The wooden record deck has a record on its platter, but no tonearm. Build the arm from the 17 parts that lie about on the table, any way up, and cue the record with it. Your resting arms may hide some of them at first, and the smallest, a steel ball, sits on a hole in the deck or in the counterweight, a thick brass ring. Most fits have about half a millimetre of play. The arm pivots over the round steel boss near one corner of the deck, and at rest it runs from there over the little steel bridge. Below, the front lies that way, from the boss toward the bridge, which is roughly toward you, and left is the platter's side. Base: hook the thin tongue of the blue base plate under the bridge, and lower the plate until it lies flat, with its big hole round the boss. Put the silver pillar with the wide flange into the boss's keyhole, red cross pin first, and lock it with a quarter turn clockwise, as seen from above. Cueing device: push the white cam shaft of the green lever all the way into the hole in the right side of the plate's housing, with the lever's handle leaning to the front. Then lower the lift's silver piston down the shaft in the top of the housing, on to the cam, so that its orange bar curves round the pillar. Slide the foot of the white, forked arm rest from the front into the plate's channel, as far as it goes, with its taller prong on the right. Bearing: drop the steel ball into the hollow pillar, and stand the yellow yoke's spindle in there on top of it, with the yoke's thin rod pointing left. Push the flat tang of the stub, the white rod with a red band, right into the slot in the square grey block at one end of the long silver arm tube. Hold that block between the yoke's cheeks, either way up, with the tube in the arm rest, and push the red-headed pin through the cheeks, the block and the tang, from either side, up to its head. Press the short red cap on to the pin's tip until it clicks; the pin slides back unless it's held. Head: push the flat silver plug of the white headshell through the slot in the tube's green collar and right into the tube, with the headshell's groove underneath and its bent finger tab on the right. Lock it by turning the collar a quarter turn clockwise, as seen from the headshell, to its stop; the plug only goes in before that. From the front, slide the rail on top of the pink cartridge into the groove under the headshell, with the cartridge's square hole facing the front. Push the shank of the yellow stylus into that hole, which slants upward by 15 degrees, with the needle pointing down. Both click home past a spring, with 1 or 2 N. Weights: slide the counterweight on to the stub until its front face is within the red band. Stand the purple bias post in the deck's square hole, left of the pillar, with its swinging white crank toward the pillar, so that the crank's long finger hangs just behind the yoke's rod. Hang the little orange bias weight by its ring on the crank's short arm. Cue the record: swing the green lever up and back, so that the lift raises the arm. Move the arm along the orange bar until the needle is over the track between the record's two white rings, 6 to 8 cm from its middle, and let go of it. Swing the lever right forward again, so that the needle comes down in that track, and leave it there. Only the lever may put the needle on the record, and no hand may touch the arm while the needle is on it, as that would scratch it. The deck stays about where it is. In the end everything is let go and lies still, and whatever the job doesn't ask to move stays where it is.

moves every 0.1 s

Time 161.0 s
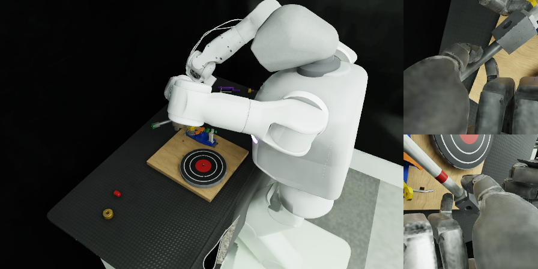C545 R494721501527577442553438442023e567627532 L477722491493566575529573439010e494630407

R495486510
R495486510e499490495
R496492506e498492494
R498498501
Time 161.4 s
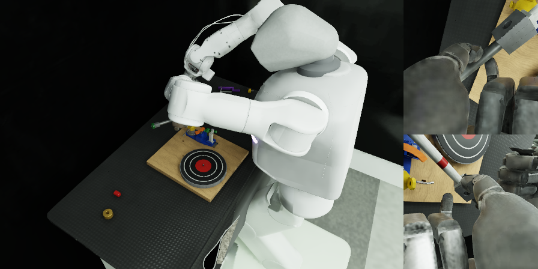C545 R492716504527577442553438442023e568625531 L477722491493566575529573439010e494630407

hold
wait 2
R499503507495507500496
R498507514490513501500
R496512525484521501500
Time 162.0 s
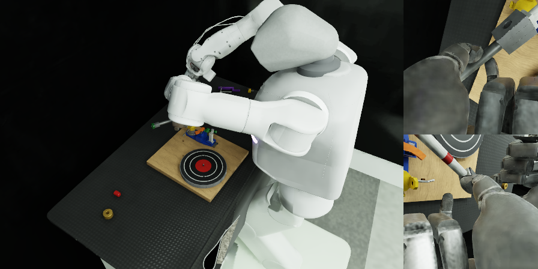C545 R491718508517570430545432443021e570629535 L477722491493566575529573439010e494630407

R495515532480528501500
R496517534480528502500
R495516532480526502500
R497512524485520501500
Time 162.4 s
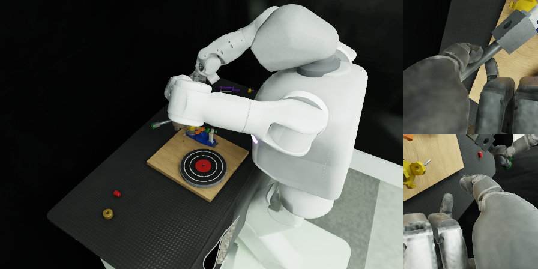C545 R489724520487548413527418450021e577639543 L477722491493566575529573439010e494630407

R499509516491514500500
R499504508495507500500
R500501502
hold
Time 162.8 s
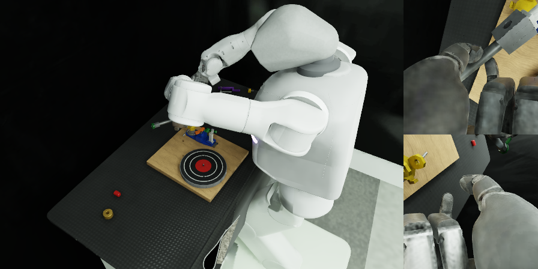C545 R489726524476540412521414455021e579643545 L477722491493566575529573439010e494630407

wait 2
L504503499501508501493
L507506498502516503493
L510508497503524503493
L512509496504530503493e506482510
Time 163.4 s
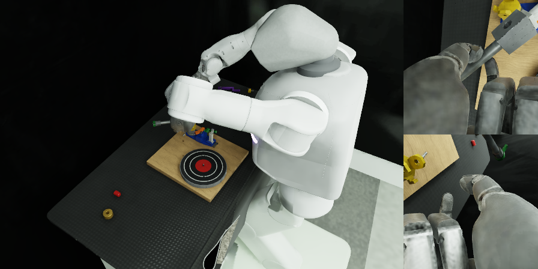C545 R489726524476540412521413455021e579643545 L481725490513563577508577436010e495627408

L513508495503531502493e507483514
L513506496502532502493
L512508495501532501493
L512508495500532501493
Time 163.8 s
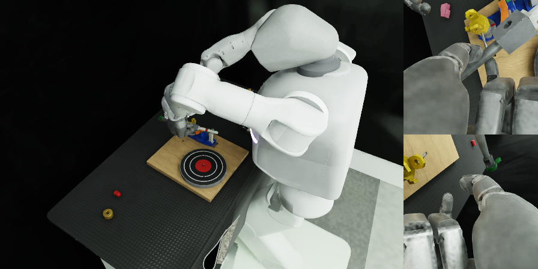C545 R489726524476540412521413455021e579643545 L486729488547561564475578443010e497623414

L512506495498532502493e510493525
L511505495497531502493e514492531
L509504497495531505493
L509504498494531506493
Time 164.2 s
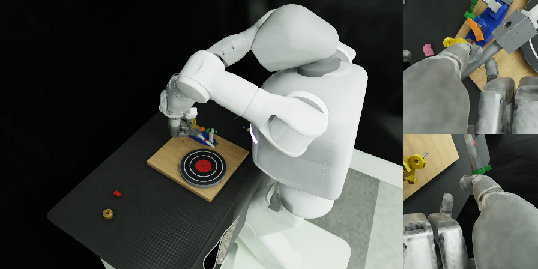C545 R489726524476540412521413455021e579643545 L490731486566566536450574455010e502621423

L508503500494531508493
L506503500494530509493
L505503502495530510493
L505503503496530511493
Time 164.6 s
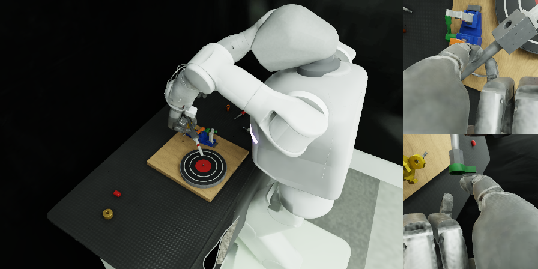C545 R489726524476540412521413455021e579643545 L492732486562578495422561484010e508620434

L505502504498530511493
L504502505499530510493
L504502506500530510493
L504501507501531510493e499500499
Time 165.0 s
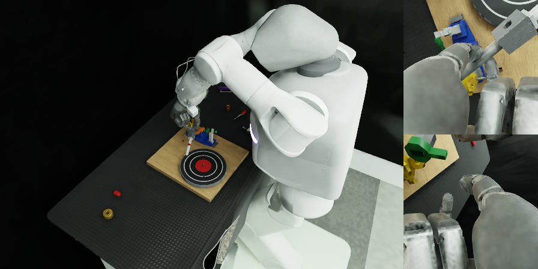C545 R489726524476540412521413455021e579643545 L494733489539587469415547523010e514618440

L503501509502531509493e493502494
L502502509504529508493
L503502510505530507493
L503501510505531506493e497500497
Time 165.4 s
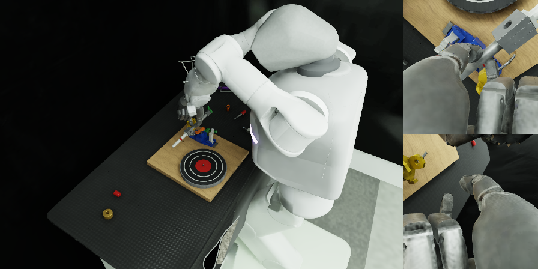C545 R489726524476540412521413455021e579643545 L495734493512592463430534563010e514618440

L503501510505531506493e492503492
L502502510506530505493
L503501510506531504493
L503501510506531503493e492504492
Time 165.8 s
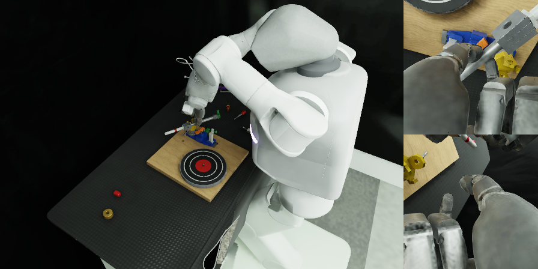C545 R489726524476540412521413455021e579643545 L497735498488595472467523591010e513619439

L503501510507531502493e487508488
L502501509508530501493
L503501510508530500493
L503502509508530500493e488514490
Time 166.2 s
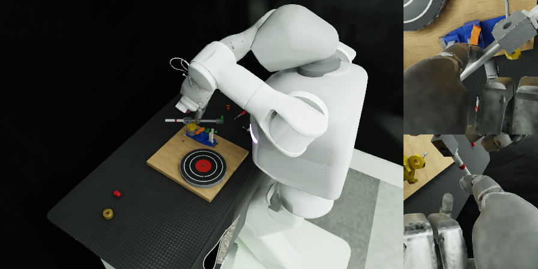C545 R489726524476540412521413455021e579643545 L499735502478597492513511598010e509622436

L504502509509530500493e485518487
L504502508509529499493
L504502507508525499493
L503502505506521500493e493517494
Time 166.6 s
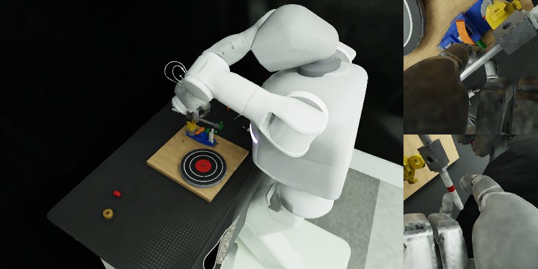C545 R489726524476540412521413455021e579643545 L501735506480597513552499585010e506629433

L502510503503511500493e493520493
L499518500
L500511500
L501503500
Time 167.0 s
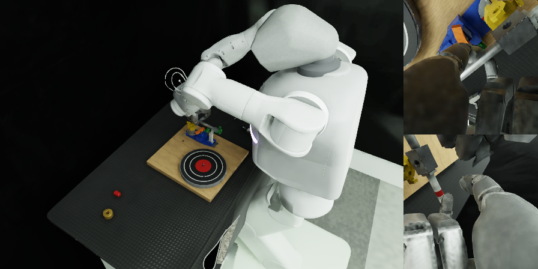C545 R489726524476540412521413455021e579643545 L501740506481597516557498582010e504635432

hold
hold
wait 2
L499502500
L499504500501499499493
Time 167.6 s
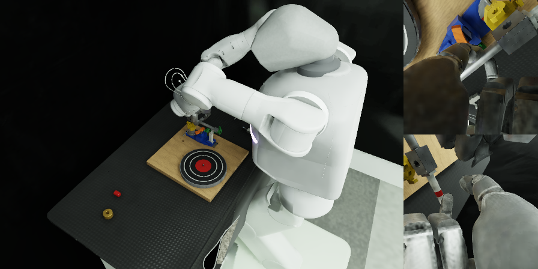C545 R489726524476540412521413455021e579643545 L501741506481597516557497582010e504636432

L500504500
L500503500e495508492
L499502500e494509491
L498503499
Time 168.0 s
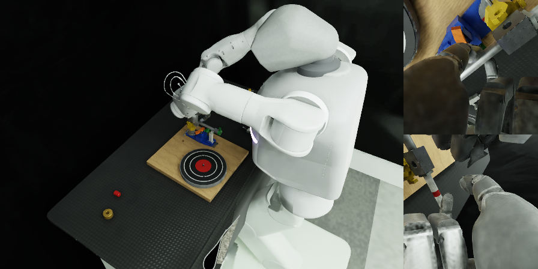C545 R489726524476540412521413455021e579643545 L501742506482597517556496582010e503638430

L500503500
L500503500
hold
Le497504495
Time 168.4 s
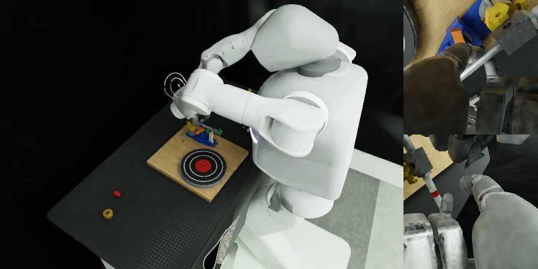C545 R489726524476540412521413455021e579643545 L501743506482597517556496582010e502639430

Le497504495
hold
hold
hold
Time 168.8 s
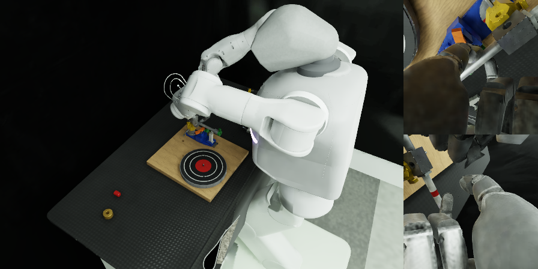C545 R489726524476540412521413455021e579643545 L501743506482597517556496583010e502640429

hold
hold
hold
hold
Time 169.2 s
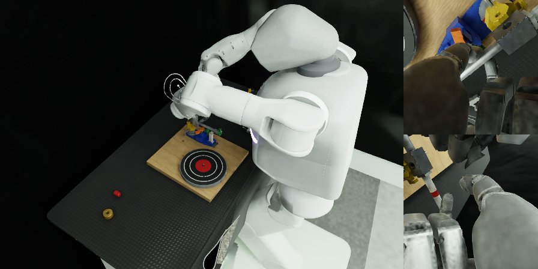C545 R489726524476540412521413455021e579643545 L501743506482597517556496583010e502640429

L500502500500498500493
L500505501499496499493
L500508501499497499493
L501509500
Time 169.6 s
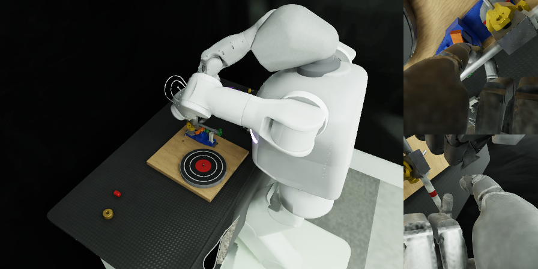C545 R489726524476540412521413455021e579643545 L500745507482597515553497585010e502642429

L501507500e498510496
L501505500e498510494
L500503499
hold
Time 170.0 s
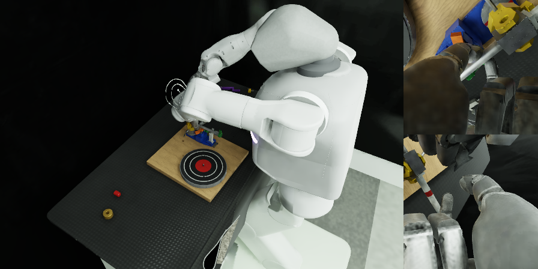C545 R489726524476540412521413455021e579643545 L501747506482597515553497585010e502645428

hold
hold
R511505505505498501509
R522510510510496502509
R535514518516493504500
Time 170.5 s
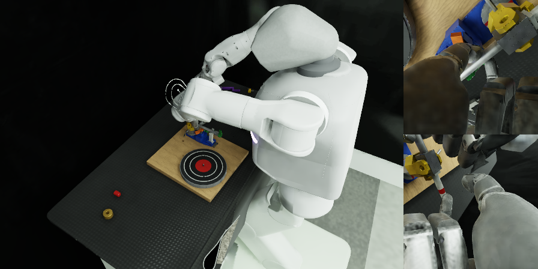C545 R496729527479550416526420446026e583640547 L501747506482597515553497585010e502645428

R545518522520491505500
R551520525522491505500
R554521525523491506500
R554520526523491506500
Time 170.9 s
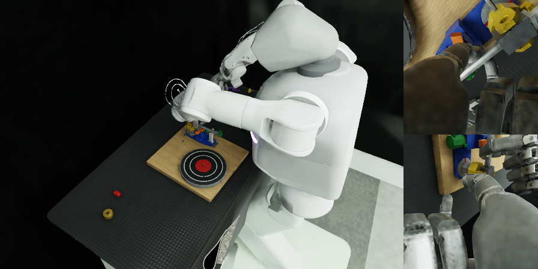C545 R519739537485575435541445427026e595634551 L501747506482597515553497585010e502645428

R553521526524491505500
R553521525524490506500
R554521524523490506500e522498505
R554521525523490505500e515501504
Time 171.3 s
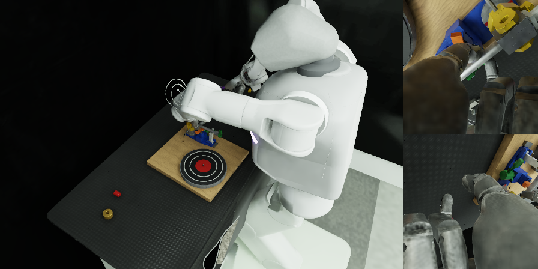C545 R543749549486592464556478420026e604631554 L501747506482597515553497585010e502645428

R555522525523490505500
R549520522521491505500
R544519519519493504500
R524519510511496502500e503519504
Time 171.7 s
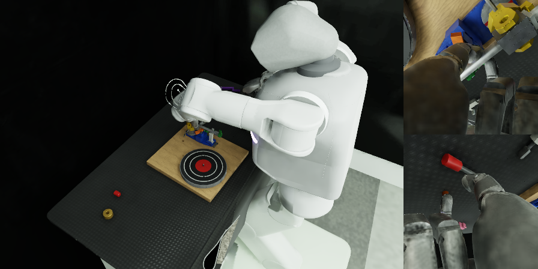C545 R562757557483598491566505425026e603635554 L501747506482597515553497585010e502645428

R506520501503498500500e512522505
R502511500
R502503499
hold
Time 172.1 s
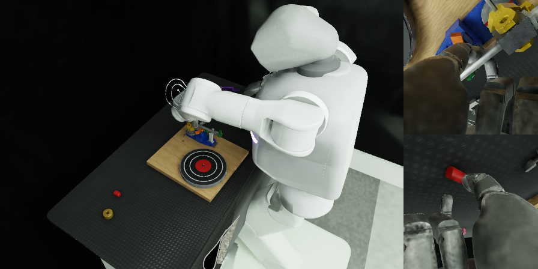C545 R563761558483598493567506426026e606640555 L501747506482597515553497585010e502645428

hold
R499509500
R497518500500499500500
R498517499e511519502
R499512498e517515503
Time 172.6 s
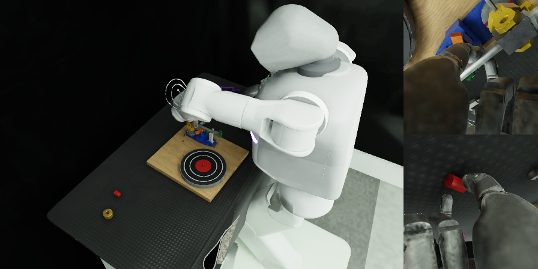C545 R562767557482598492568506427026e607646556 L501747506482597515553497585010e502645428

R501509500
R500506499
R500503500e508504501
Re509503501
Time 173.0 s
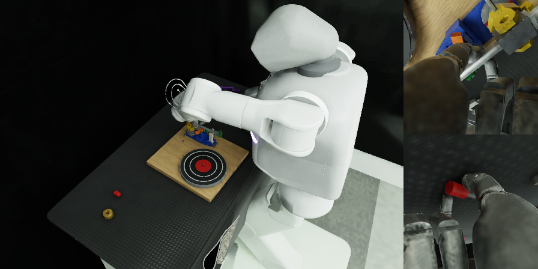C545 R562769557483598492568506426026e610649556 L501747506482597515553497585010e502645428

hold
hold
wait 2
R500501500500500500491
R500502500500500500491
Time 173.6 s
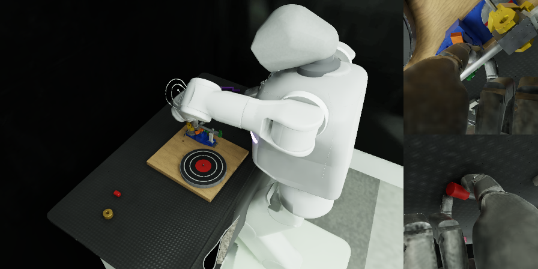C545 R562769557483598492567506426022e611649556 L501747506482597515553497585010e502645428

hold
Re508502501
Re508502501
hold
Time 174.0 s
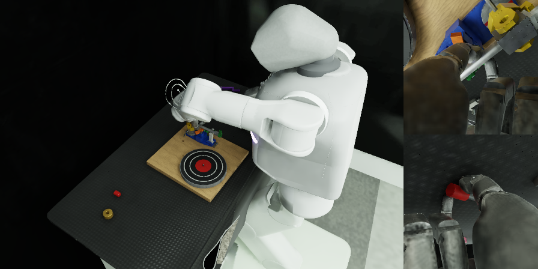C545 R562770557483598492567506426019e612650556 L501747506482597515553497585010e502645428

hold
hold
R499500499500500500481
R500500500500500500481
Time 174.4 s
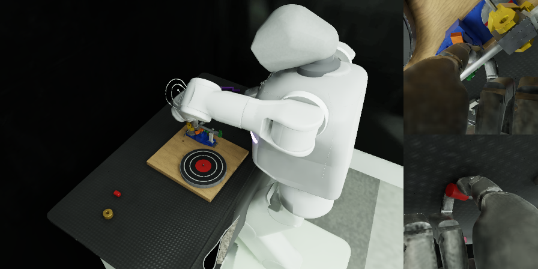C545 R562770557483598493567506426013e612650556 L501747506482597515553497585010e502645428

R500500500500500500490
R500500499500500500490
R500500500500500500490
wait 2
R500496500
R500491500
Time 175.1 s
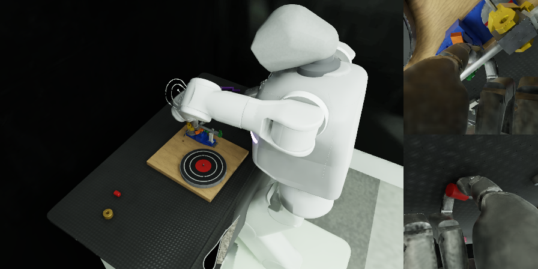C545 R562769557483598492567506426013e614649556 L501747506482597515553497585010e502645428

R499485500
R499481500e524488501
R499481501e527490500
R501484502
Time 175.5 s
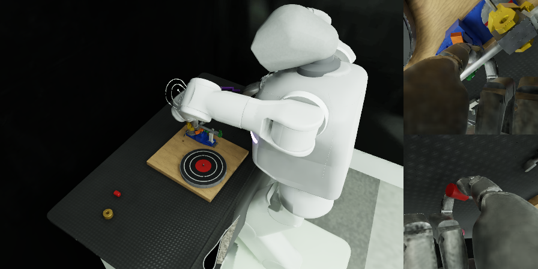C545 R562761557483598492567506426013e621644556 L501747506482597515553497585010e502645428

R499491501
R499497501
hold
hold
